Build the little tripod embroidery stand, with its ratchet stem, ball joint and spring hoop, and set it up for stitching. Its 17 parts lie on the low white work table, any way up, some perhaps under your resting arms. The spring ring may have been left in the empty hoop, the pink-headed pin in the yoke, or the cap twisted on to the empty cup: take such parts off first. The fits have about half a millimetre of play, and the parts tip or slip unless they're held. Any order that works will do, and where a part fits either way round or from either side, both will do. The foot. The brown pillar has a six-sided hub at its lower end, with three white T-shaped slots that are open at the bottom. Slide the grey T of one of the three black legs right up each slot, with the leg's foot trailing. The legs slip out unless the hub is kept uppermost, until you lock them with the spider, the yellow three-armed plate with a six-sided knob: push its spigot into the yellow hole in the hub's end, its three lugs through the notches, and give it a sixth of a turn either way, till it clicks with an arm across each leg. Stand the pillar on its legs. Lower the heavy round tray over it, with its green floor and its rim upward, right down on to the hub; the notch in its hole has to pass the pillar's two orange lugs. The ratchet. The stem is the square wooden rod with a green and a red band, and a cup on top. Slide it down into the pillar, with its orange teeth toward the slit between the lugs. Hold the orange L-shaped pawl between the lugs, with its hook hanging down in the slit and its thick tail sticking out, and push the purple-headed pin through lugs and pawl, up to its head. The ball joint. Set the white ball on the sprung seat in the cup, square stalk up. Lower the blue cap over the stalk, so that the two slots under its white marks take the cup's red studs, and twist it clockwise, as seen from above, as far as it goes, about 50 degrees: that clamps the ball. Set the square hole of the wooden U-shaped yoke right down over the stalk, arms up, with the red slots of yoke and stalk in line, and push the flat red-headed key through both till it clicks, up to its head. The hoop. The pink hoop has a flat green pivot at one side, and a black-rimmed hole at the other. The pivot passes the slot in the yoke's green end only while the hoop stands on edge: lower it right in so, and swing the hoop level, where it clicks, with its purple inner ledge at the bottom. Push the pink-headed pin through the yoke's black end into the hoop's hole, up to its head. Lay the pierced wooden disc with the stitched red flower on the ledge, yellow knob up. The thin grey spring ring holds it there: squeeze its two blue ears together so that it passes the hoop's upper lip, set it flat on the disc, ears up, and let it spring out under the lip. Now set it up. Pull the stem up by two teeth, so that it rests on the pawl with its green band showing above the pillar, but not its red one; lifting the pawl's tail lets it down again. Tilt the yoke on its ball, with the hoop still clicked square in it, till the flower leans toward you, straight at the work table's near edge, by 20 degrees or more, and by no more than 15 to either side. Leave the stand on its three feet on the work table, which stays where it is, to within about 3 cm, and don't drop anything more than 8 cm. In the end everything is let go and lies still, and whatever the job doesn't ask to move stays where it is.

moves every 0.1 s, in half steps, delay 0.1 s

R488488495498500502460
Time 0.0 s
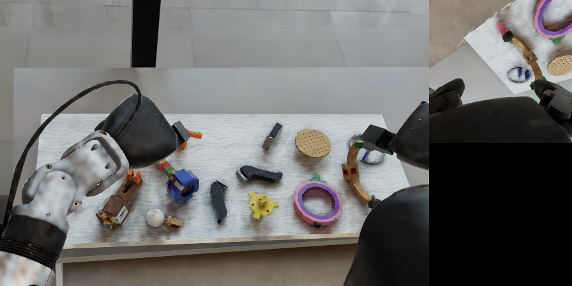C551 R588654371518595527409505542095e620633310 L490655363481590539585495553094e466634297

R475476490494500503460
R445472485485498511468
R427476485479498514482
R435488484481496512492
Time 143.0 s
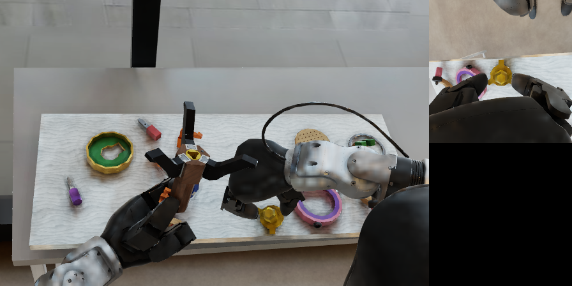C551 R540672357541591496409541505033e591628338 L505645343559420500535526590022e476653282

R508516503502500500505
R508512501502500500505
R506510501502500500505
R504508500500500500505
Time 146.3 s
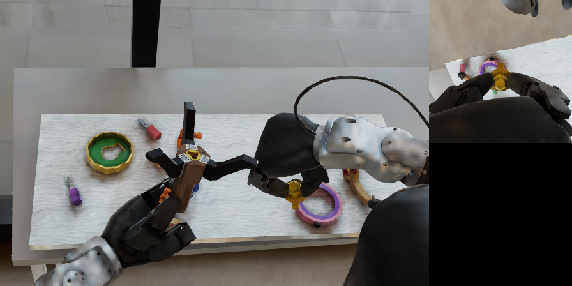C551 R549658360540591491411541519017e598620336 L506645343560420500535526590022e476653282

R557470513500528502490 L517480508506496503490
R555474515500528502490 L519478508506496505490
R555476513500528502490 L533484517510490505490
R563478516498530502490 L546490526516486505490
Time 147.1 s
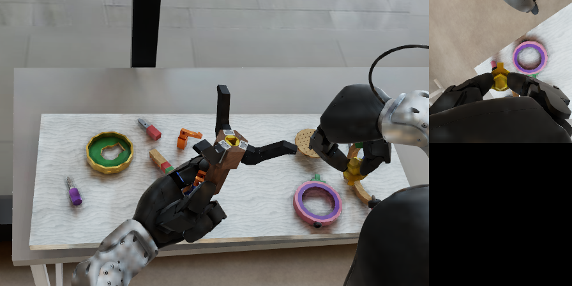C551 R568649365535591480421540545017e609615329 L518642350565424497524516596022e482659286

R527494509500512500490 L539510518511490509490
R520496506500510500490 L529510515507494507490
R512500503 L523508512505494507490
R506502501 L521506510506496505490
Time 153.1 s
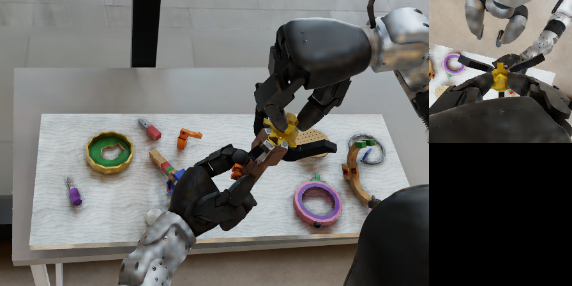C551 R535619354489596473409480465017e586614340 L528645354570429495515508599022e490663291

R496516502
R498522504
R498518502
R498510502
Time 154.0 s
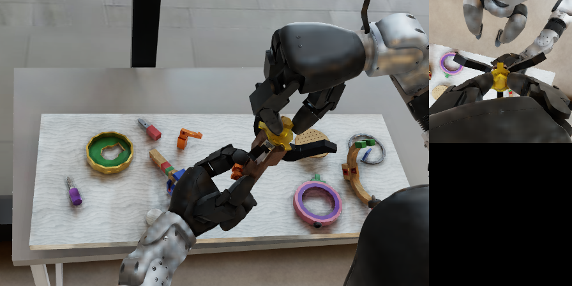C551 R534621355489596473409479465017e585615340 L528645354570429495515508599022e490663291

R502504500
hold
hold
hold
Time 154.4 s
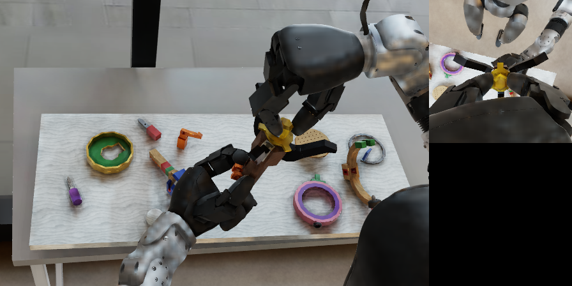C551 R534621355489596473409480464017e585615340 L528645354570429495515508599022e490663291

hold
R500500500498502502490
hold
R498502500
R498504500
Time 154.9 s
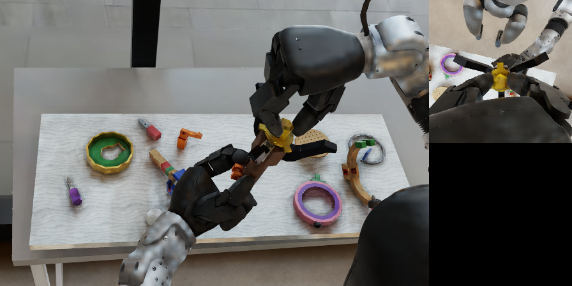C551 R534621355489595472409479465017e586616340 L528645354570429495515508599022e490663291

R498504500
hold
R498502502
R500504502
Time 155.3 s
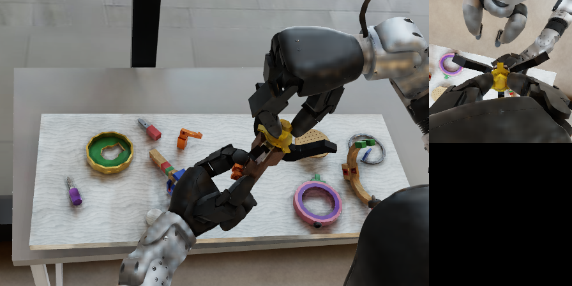C551 R534622355489595472409479465017e586616340 L528645354570429495515508599022e490663291

hold
hold
R500504500
R500504498
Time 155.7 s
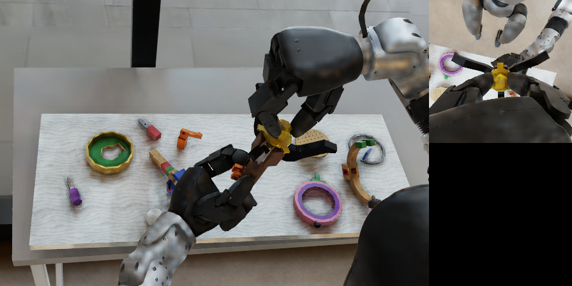C551 R534622355488595472409479466017e586616340 L528645354570429495515508599022e490663291

R500504498
R498502498
R498502500
hold
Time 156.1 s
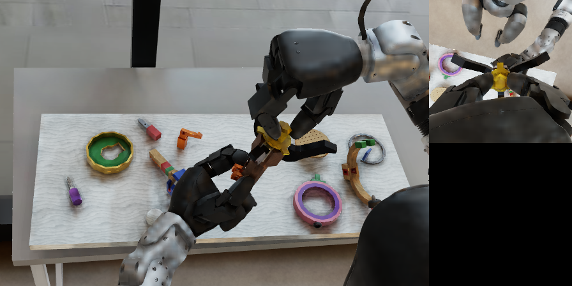C551 R534623355488595472409479465017e586616340 L528645354570429495515508599022e490663291

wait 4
R500504500
R498508500
R498508500
R498508500
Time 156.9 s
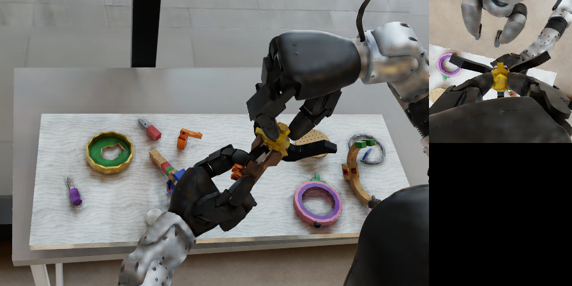C551 R534624355488595472409479466017e586617340 L528645354570429495515508599022e490663291

R498504500
hold
hold
hold
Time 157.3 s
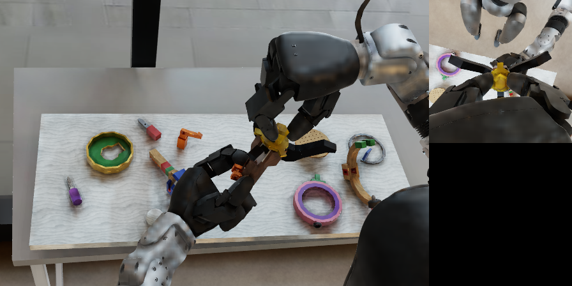C551 R533624355488595472409478466017e587617339 L528645354570429495515508599022e490663291

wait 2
R500502500496514498490
R500502500492528497490
R498502498490540497490
R498502498490542497490
R496502498488544497490
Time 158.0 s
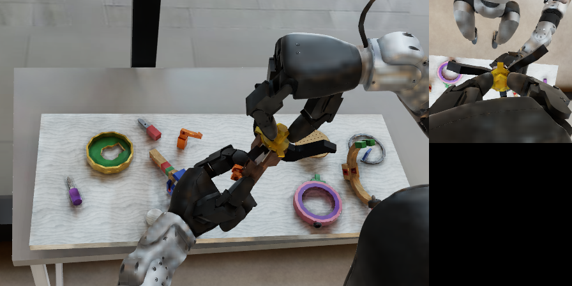C551 R534624355483594470404478486017e593618338 L528645354570429495515508598022e490663291

R496502500488542499490
R498502500488544499490
R498502500488544497490
R498502500488544497490
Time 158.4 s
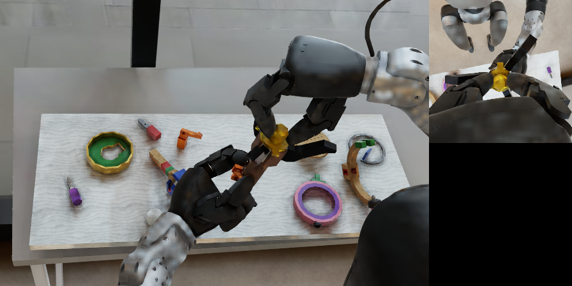C551 R533624355476592469403479513017e598617336 L528645354570429495515508598022e490663291

R500502500488544497490
R500502500488544499490
R500502500488544499490
R502502502488544499490
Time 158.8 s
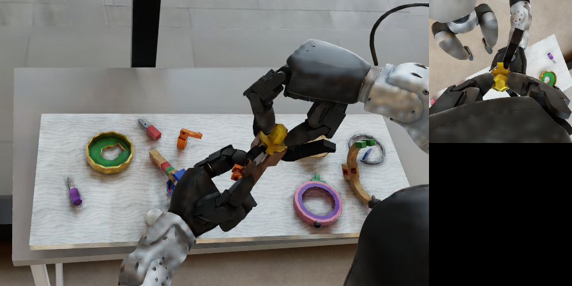C551 R533624355469591471410482539017e599615335 L528645354571429495515508599022e490663291

R502502502486544497490
R502502502486544499490
R502502502486546499490
R504502502492530499490
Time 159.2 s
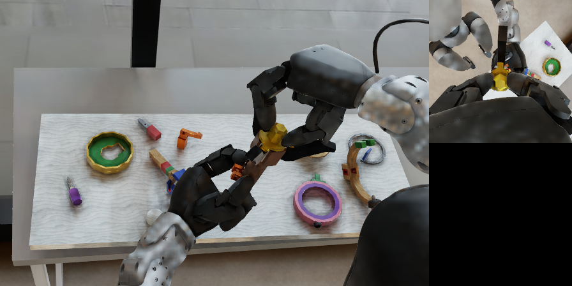C551 R533624355463589474423486562017e597612336 L528645354570429495515508599022e490663291

R504502502496516500490
R504504502
R502502502
hold
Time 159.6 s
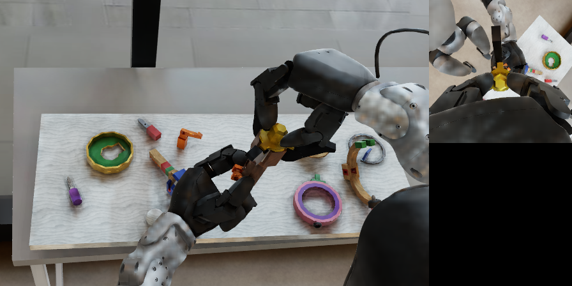C551 R533624355461589475427487567017e595611337 L528645354571429495515508599022e490663291

hold
R500502500498500500525
R500500500500500500525
R504490502500500500518
R509474509504502502513
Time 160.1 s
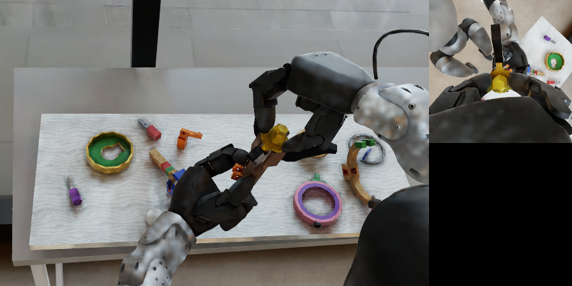C551 R533625354462588473427489567026e595611336 L528644354570429494515507599022e490663291

R515458513504500502510
R517446516506500503508 L500504502
R525450514506500503507 L500504502
R533458515504500502506 L500504502
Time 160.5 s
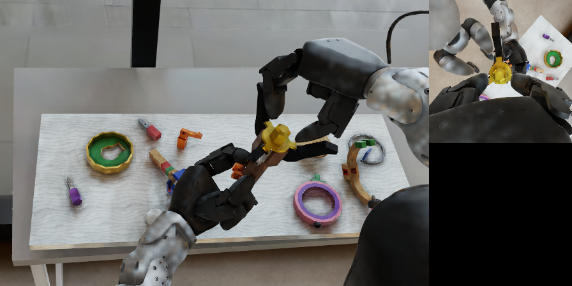C551 R536619356463589473427490568031e598609335 L528644354570429494515507599022e490663291

R552472519504500504506 L500504502
R566480520504498504505
R555486515506496503505
R553490513506496503505
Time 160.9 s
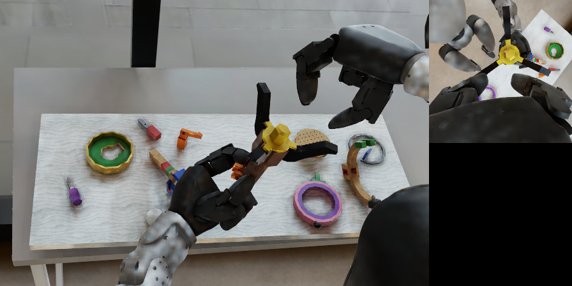C551 R547617360462588472428490569032e606609330 L528645354570429495515508599022e490663291

R561498514506496503505
R571502517506498503505
R567502514508496503505 L500492502505500509490
R569502516508496503505 L500482502510502519490
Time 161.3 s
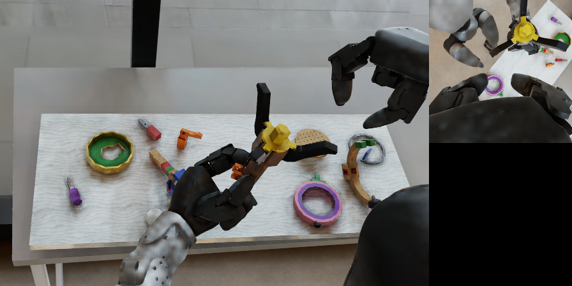C551 R559619363462588473428490569032e613612324 L528644355571430495515508599022e489662292

R559502513506496503505 L502480502512502521490
R551498511506496503505 L502482502516502528490
R549498511508496503505 L501484506519502534490
R533494507506498505505 L499486508522502542490
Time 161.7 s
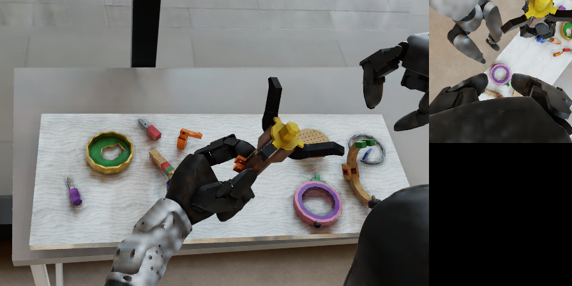C551 R570622365463589473427490568032e616613320 L528641355580442487517502599022e486660295

R514488503506498505505 L499488508524500542490
R500484500506498505505 L499492508524500542490
R500486500506500503505 L499492510524500542490
R500488500506500503505 L501494510524502542490
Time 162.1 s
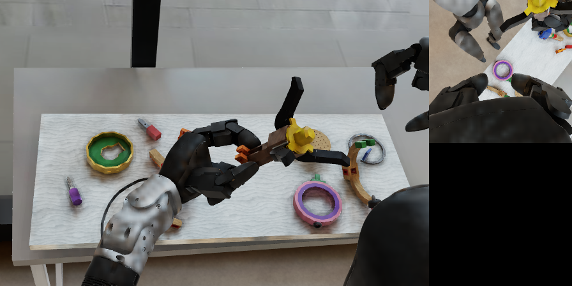C551 R572622366462589473427490567032e617614319 L529639357592465480519493598022e482656299

R500488500506500503505 L501496508524502542490
R498490502504500502505 L499498508524502542490
R498494500502500502505 L497498510524502542490
R500496500502500500505 L497498510526502543490
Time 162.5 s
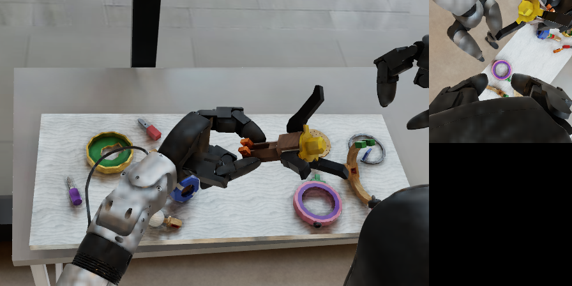C551 R572621366461589474427488567032e617614318 L529638358596491474524485596022e478651304

R500498500502500500505 L497498512526500543490
R500500500500500500505 L497500512526500543490
R500500500500500500505 L497500514524500542490
R500500500500500500505 L495500514524500542490
